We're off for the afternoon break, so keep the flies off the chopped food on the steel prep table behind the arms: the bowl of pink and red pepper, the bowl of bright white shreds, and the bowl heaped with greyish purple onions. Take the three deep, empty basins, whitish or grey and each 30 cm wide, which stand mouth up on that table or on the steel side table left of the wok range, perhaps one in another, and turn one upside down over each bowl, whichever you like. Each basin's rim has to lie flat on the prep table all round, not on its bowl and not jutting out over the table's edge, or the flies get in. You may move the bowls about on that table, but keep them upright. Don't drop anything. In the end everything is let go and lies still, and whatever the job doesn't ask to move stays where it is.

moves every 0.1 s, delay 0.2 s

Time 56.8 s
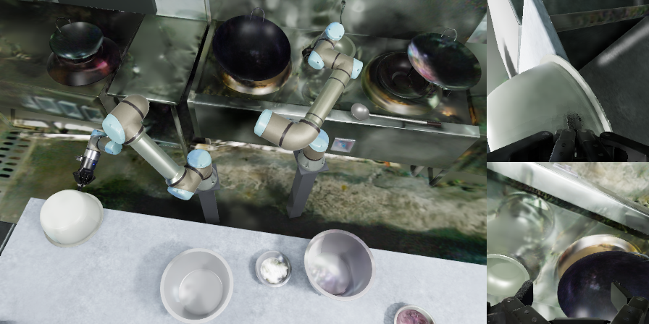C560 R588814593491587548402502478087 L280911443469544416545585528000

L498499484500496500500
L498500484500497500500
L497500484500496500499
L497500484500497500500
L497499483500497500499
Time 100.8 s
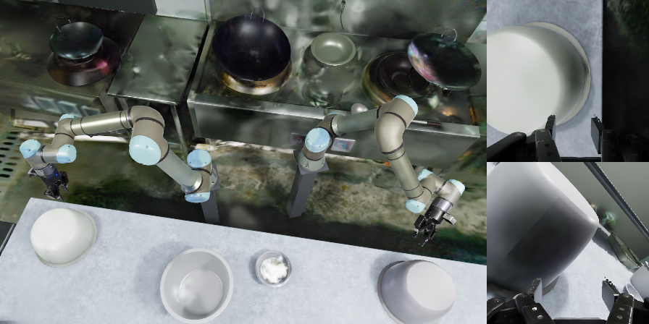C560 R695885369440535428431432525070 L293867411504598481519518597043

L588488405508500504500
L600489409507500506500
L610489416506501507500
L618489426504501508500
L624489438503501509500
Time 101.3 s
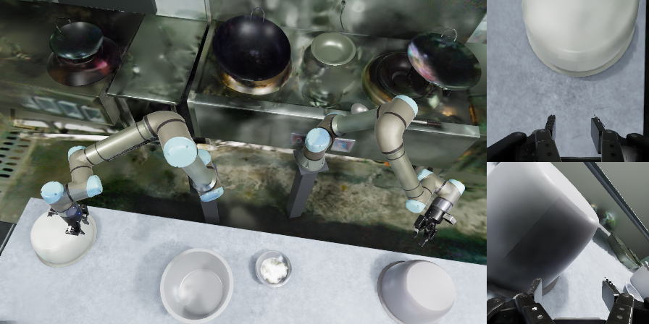C560 R695885369440535428431432525070 L334862369496600492518508598043

L627490451500501510500
L626491464498501511500
L622492477496501510500
L616493490494501509500
L608494500493502508500
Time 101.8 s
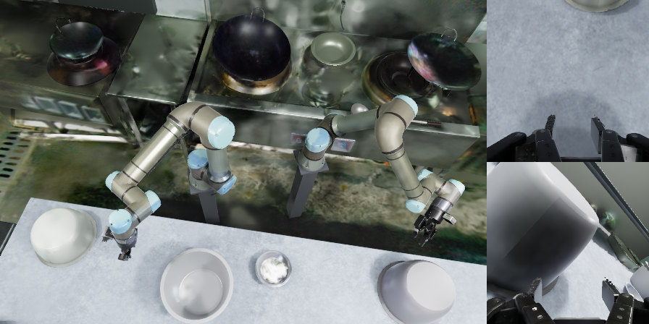C560 R695885369440535428431432525070 L397858348479597491519513597043

L597495508492502507500
L586496513492501506500
L573497516491500504500
L561498517492500503500
L548498516493501502500
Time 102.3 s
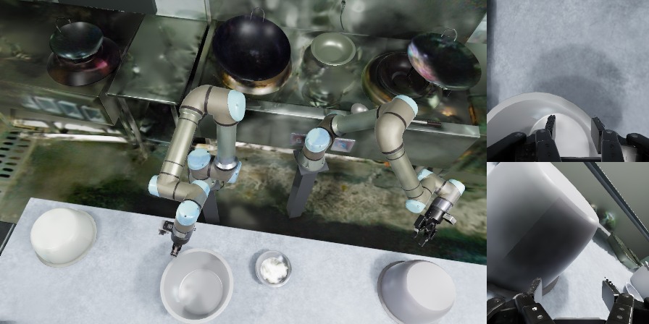C560 R695885369440535428431432525070 L435856352471594481519525595043

L535499513495501502500
L520499509496500501500
L508500504
L502500501
hold
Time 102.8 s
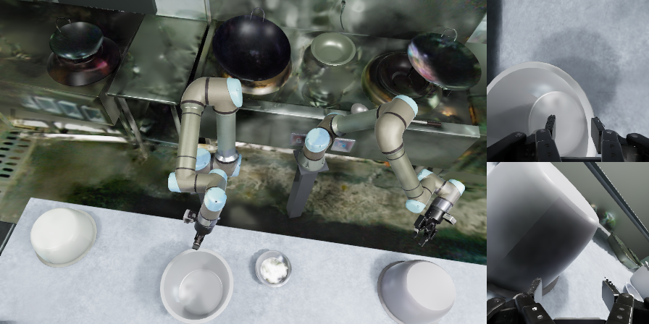C560 R695885369440535428431432525070 L449855357468591473518533592043

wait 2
L504502498
L515507493499500500500
L533515486497501500500
L552523481495501500500
L569531481493501500500
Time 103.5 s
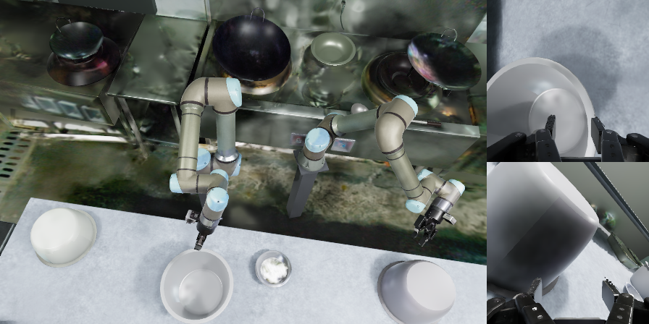C560 R695885369440535428431432525070 L454858355469591472519535592043

L583537485491501500500
L596542493489501499500
L604548504489500498500
L607550516488499496500
L603550528488499495500
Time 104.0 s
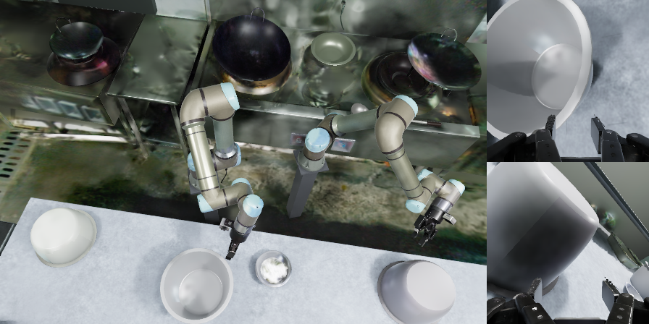C560 R695885369440535428431432525070 L493874351469586460521547586043

L595547537488499494500
L583543542490499494500
L568537542491499495500
L550529535494499496500
L530518523496500497500
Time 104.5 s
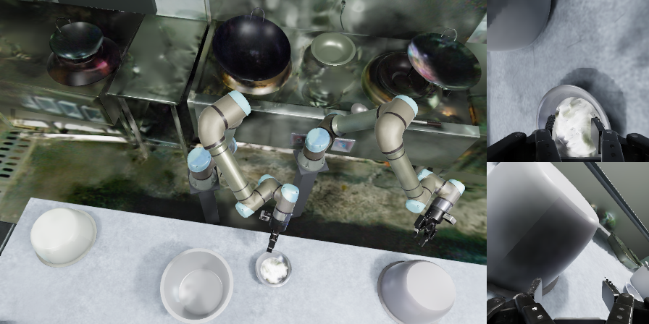C560 R695885369440535428431432525070 L534895367478580445524559577043

L513507510
L504501502
hold
hold
hold
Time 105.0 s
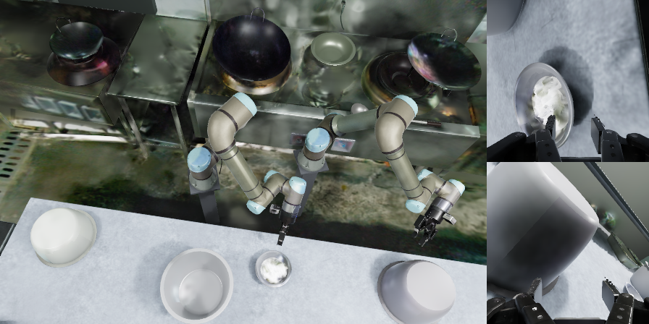C560 R695885369440535428431432525070 L542900373480579442526561575043

hold
L498509494
L492528482
L485545473
L484543476
L490523488
L497506497
hold
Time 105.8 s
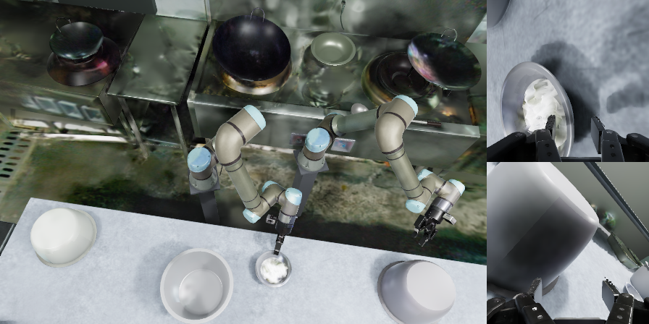C560 R695885369440535428431432525070 L538913364480579442526562575043

hold
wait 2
L500500500500500500460
L500500500500500500460
L500500500500500500460
L500500500500500500473
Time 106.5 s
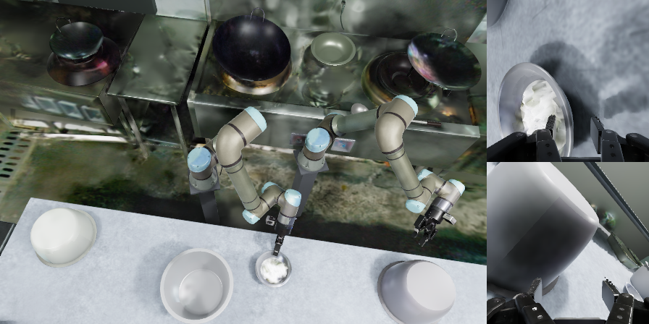C560 R695885369440535428431432525070 L537913364480579442526561575027

L500500500500500500488
L500500500500500500489
L500500500500500500489
hold
hold
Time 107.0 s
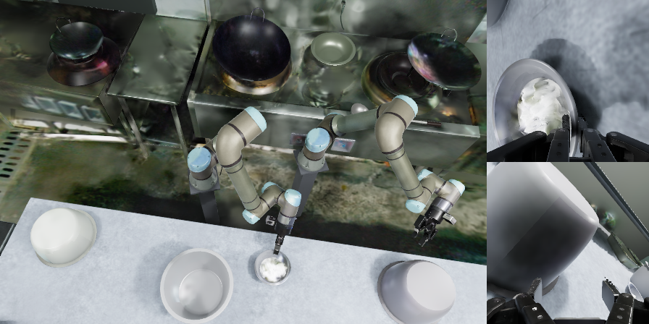C560 R695885369440535428431432525070 L537913364480579442526562575012

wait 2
L496479501
L492457502
L485443502
L482446501
L475450503
L472450503
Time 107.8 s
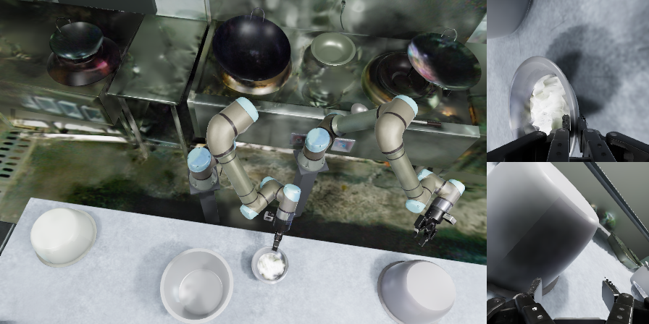C560 R695885369440535428431432525070 L533897365480579442525561575011

L468450504
L466449504
L466453505
L468457504
L467457505
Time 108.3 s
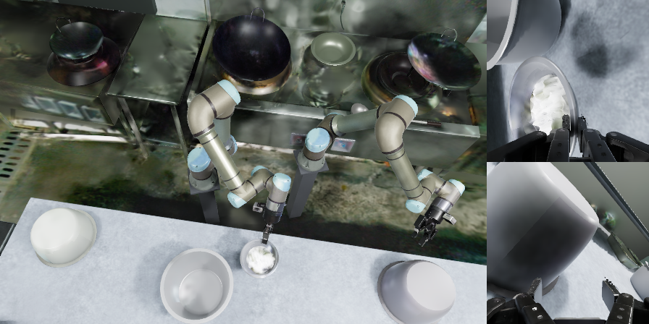C560 R695885369440535428431432525070 L519875367480579442526561575011

L463452505
L464453505
L468457504
L470455503
L469451503
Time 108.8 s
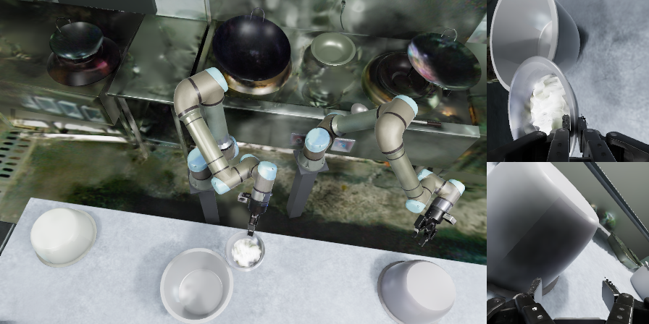C560 R695885369440535428431432525070 L502854370480579442525561575011

L480466502
L492485500
L500498499
L500498499
L500498499
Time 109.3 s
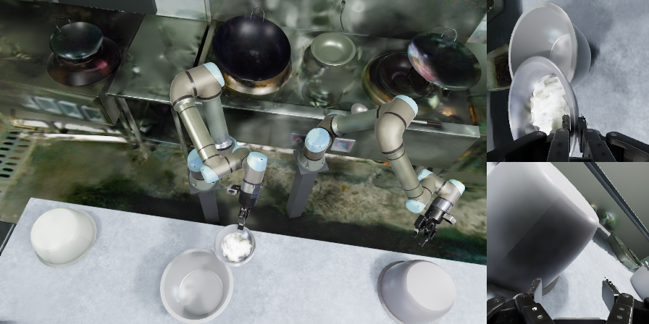C560 R695885369440535428431432525070 L496844371480579442526561575011

L500498499
L500498499
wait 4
L490503496499503500490
L464510486499512500490
L428522477498525500490
L395530475497536500490
L376536484497542501490
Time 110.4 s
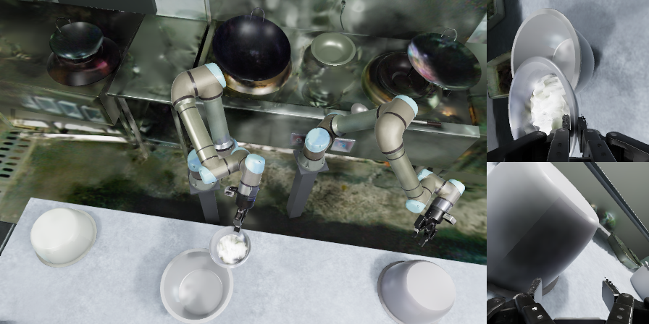C560 R695885369440535428431432525070 L484846366472578444536563569011

L370535498497544502490
L380533512497541502490
L403526520497534502490
L438518518498522501490
L474509510499510501490
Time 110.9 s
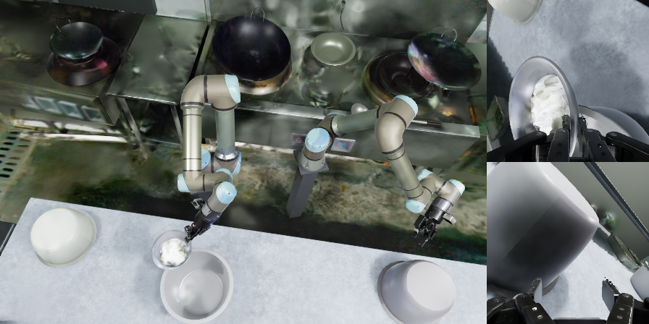C560 R695885369440535428431432525070 L430860364441574468568567531011

L494504503
L500502501
L500502501
L500502501
L500502501
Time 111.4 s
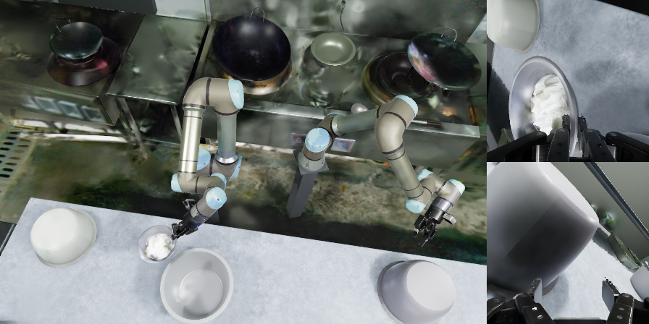C560 R695885369440535428431432525070 L424862366438573472569568524011

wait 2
L493507500501502500490
L474524501501508499490
L449547506502517498490
L428567517502525496490
L419577531502529496490
L421579544502530496490
L432572551502528496490
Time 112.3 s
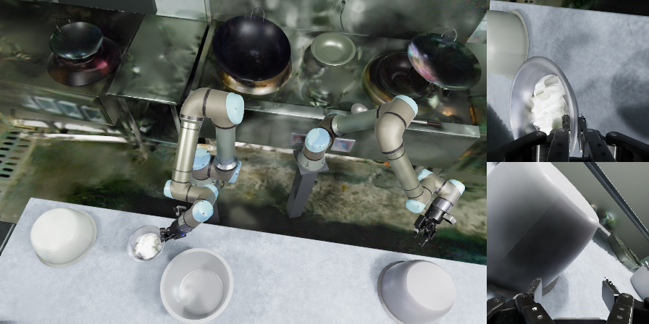C560 R695885369440535428431432525070 L400884371436576492576565506011

L449559549502523497490
L469538535501515498490
L487517516500507499490
L497503504
hold
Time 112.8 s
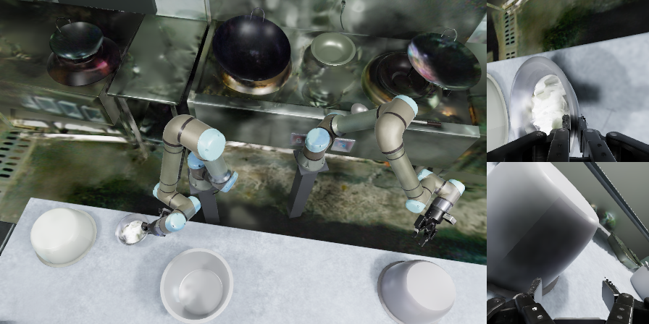C560 R695885369440535428431432525070 L379907389440579513577562483011

hold
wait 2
L500506500
L500512500
L500517500
L500512500
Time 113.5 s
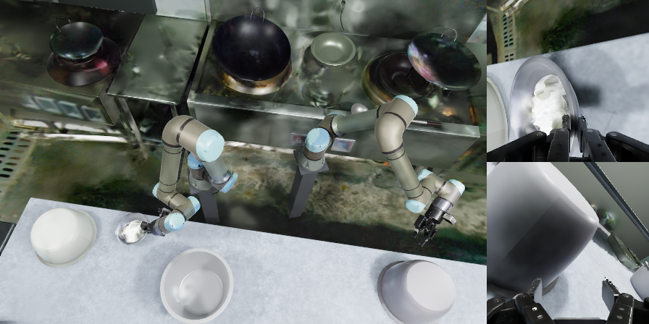C560 R695885369440535428431432525070 L379909389440579513577562482011

L501510500
L501507500
L501506501501500500533
L502505501501500499533
L502504501501500499532
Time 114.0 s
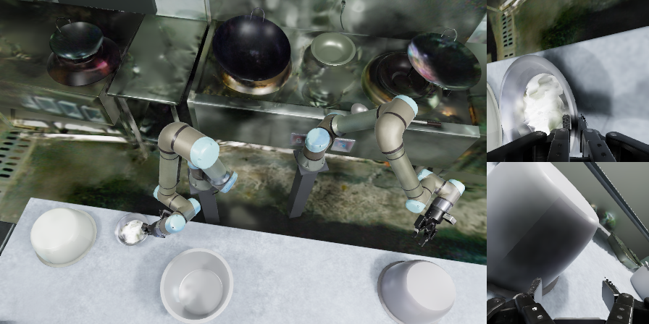C560 R695885369440535428431432525071 L378912388439578513576562482011

L501502500500500499521
L500501500500500500509
hold
hold
hold
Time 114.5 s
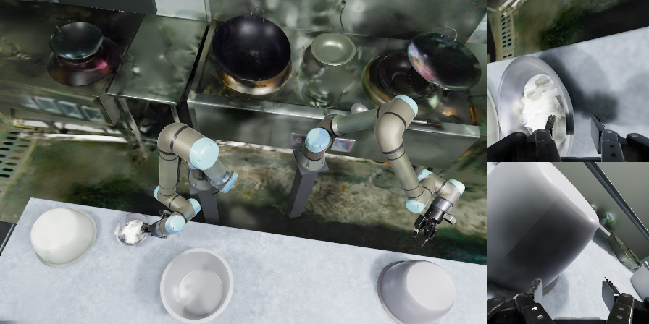C560 R695885369440535428431432525071 L379913389440579514577562482043

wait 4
L513483497
L525465494
L523445493500500501528
L512442495500500501528
L505439497499500500527
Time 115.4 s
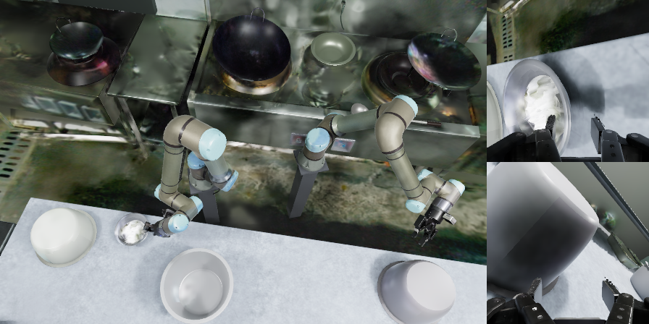C560 R695885369440535428431432525071 L386904387440579514577561483044

L506439497499500500514
L506438497
L507439497
L506438498
L507439498
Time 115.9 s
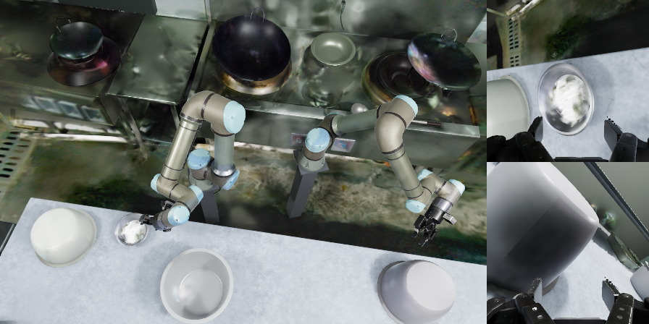C560 R695885369440535428431432525071 L389876387440579514577561483071

L503460498
L501482499
hold
hold
L506499492500497499500
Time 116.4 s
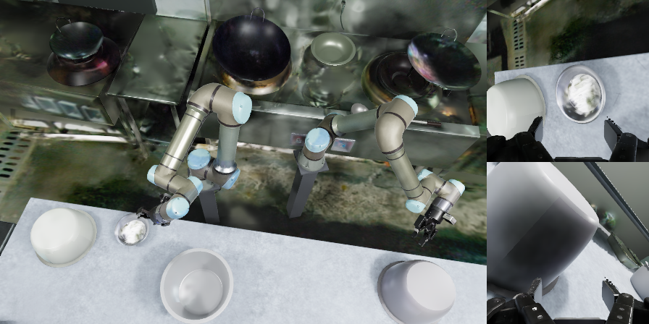C560 R695885369440535428431432525071 L390861386440579514577561483071

L526499471500489495500
L557499444500478490500
L590499426501468486500
L619499422502461483500
L641497431504457482500
L595497460503472488500
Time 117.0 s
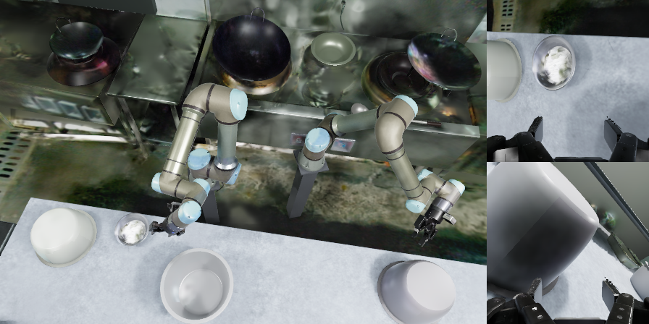C560 R695885369440535428431432525071 L419861363452588495587548514071

L597496473503474490500
L601496483504474489500
L622495485504468488500
L579496496503480492500
L536498500501491497500
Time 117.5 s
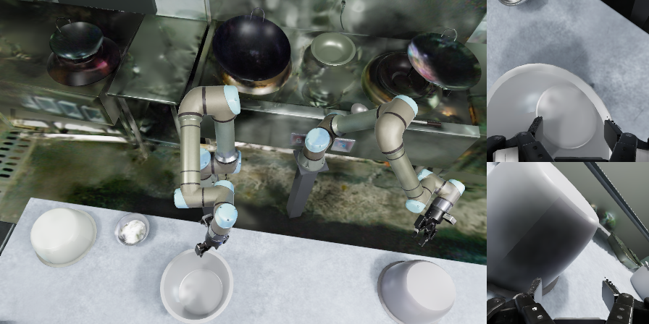C560 R695885369440535428431432525071 L471860350477596484576529558071

L509498500
hold
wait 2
L498508497
L495529491
L490556487
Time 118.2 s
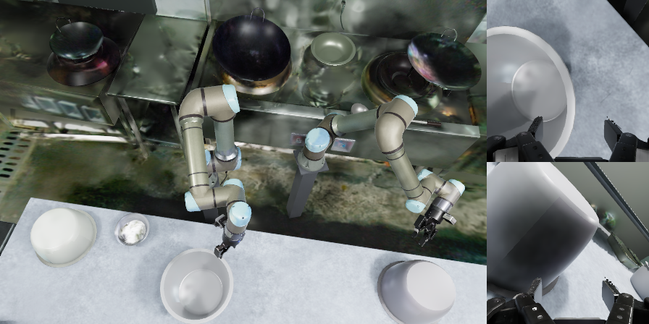C560 R695885369440535428431432525071 L480859349481597483572526564071

L486571488
L486569493
L489549498501501500500
L495524500
L498506501
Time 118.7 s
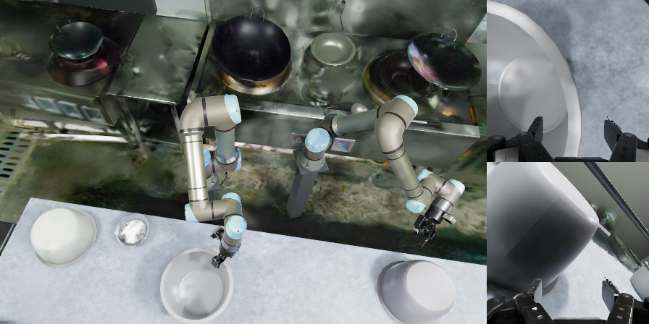C560 R695885369440535428431432525071 L475886345480597483572526564071

hold
hold
hold
L500501500500500500460
L500500500500500500460
L500500500500500500460
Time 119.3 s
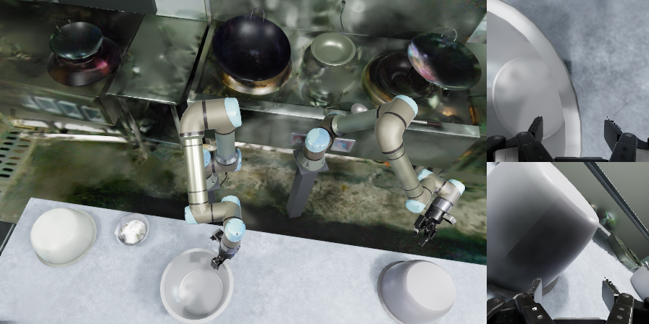C560 R695885369440535428431432525071 L475887345480597483573526564062

L500500500500500500460
L500500500500500500461
L500500500500500500470
L500500500500500500480
L500501500500500500480
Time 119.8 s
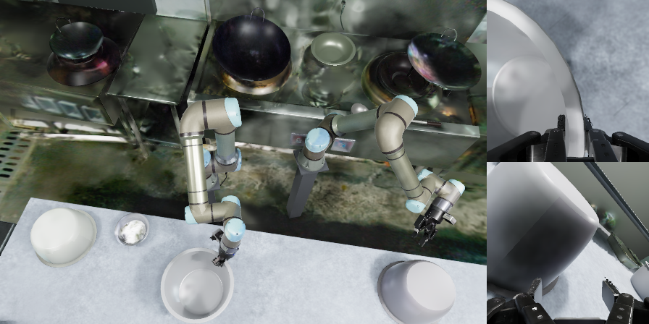C560 R695885369440535428431432525071 L475887345480597483573526564021

L500501500500500500480
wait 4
L499481501
L498461502500501499490
L493442505500501498490
L488439508501502496490
L481442513503502494490
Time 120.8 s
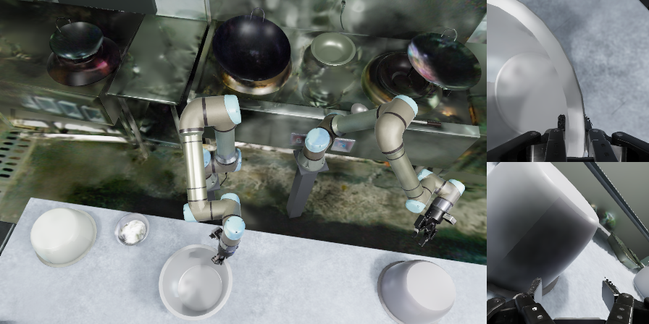C560 R695885369440535428431432525071 L474877346481597484574524563021

L478446515505503493490
L475451518505504492490
L474453519505504492490
L471455522505504491490
L470455523506504491490
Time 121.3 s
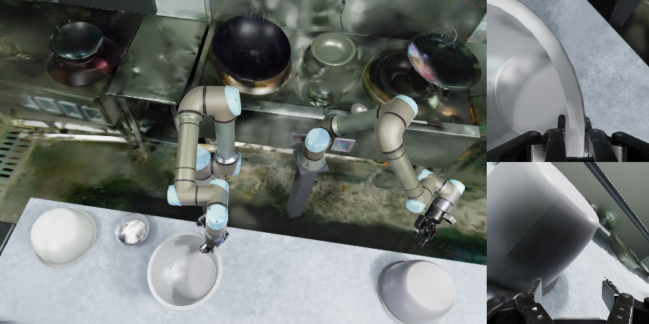C560 R695885369440535428431432525071 L463852355493600494579509560021

L468455525507505490490
L467455525507505490490
L467457525506505489490
L469459524505504490490
L468458525505504490490
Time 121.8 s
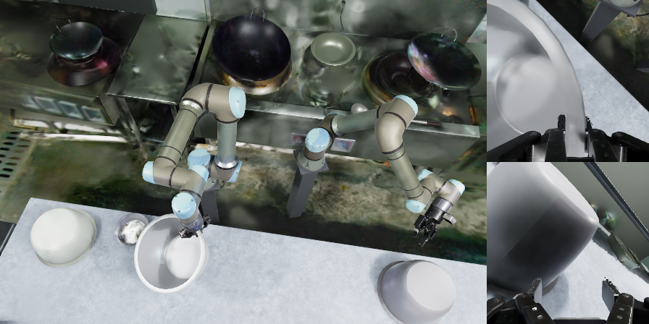C560 R695885369440535428431432525071 L450835366508600505583491555021

L467456526506504489490
L466456526506505489490
L467457525506505489490
L469457524505505490490
L470456523505504490490
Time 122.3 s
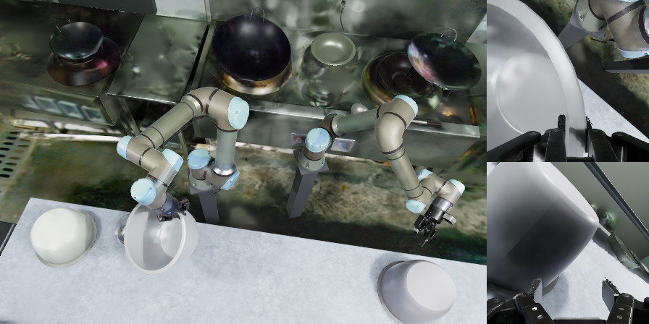C560 R695885369440535428431432525071 L435816378525596514584471546021

L481472514502502494490
L491488505
hold
hold
hold
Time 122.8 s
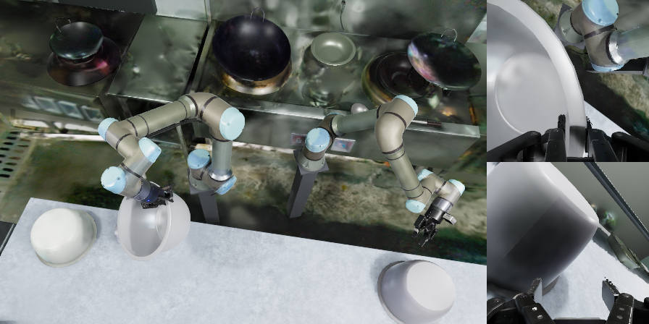C560 R695885369440535428431432525071 L428805383534592517582461542020

hold
L499506501502501496490
L496524504507503485490
L492546508513506468490
L488559512515511451490
L486555513513518438490
L480541510509527431490
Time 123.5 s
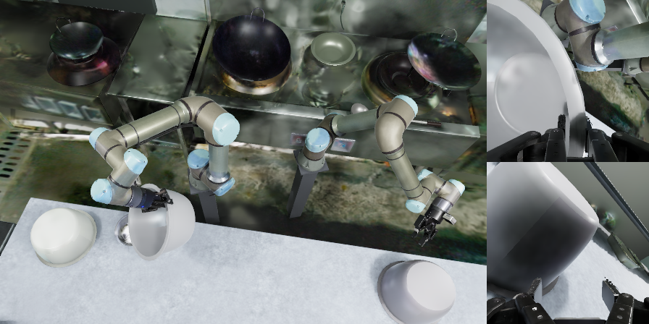C560 R695885369440535428431432525071 L425818386564573525566432530020

L469524503504536429490
L453511497500543432490
L438504495498546439490
L432503498498543449490
L438505501499535461490
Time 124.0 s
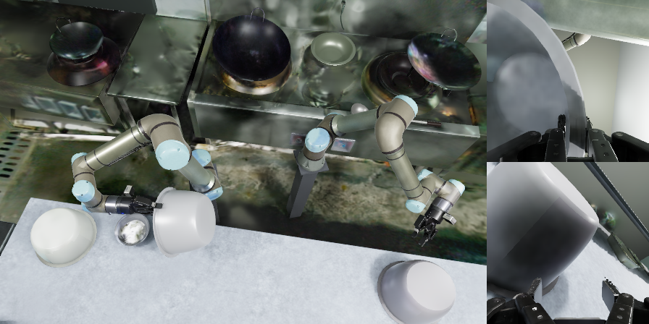C560 R695885369440535428431432525071 L406830387590468470471405515020

L458504503500522475490
L480502502500510489490
L495500501500502497490
hold
hold
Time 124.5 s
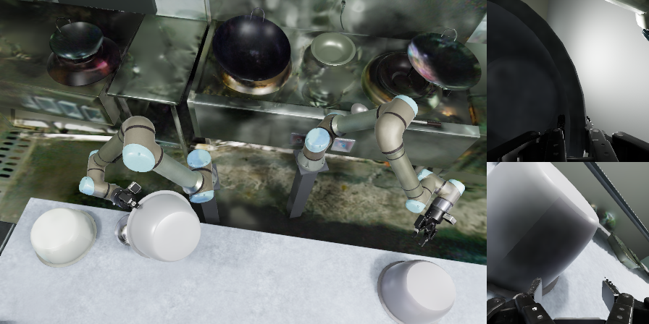C560 R695885369440535428431432525071 L392831387567445450451417525021

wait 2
L497502502499501499490
L489508507496503498490
L478517514490506496490
L468527522485510494490
L461536529481514492490
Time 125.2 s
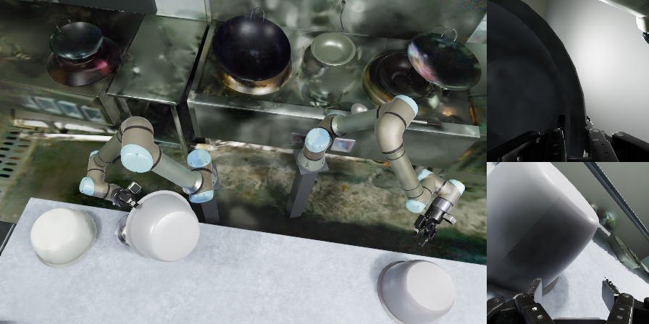C560 R695885369440535428431432525071 L389834389564441450449419531021

L458544537479519491490
L458551542478522490490
L461556547477526490490
L466560549478528489490
L473561550479530489490
